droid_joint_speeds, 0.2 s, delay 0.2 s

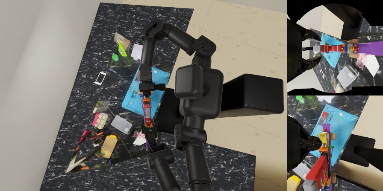R joints -87 -32 102 -122 16 -14 80, 269 -3 173, 0 0 -100, -28 96 0, 0. L joints -9 130 -43 -154 -119 2 13, 213 187 241, 18 -60 -78, 96 29 0, 67. Camera 245 211 1259, 4 -19 -98, -98 -21 0

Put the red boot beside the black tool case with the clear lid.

[0.00, 0.00, 0.00, 0.00, 0.00, 0.00, 0.00, 1.00, 0.37, -0.43, 0.42, 0.03, 0.01, -0.41, -0.22, 0.37]
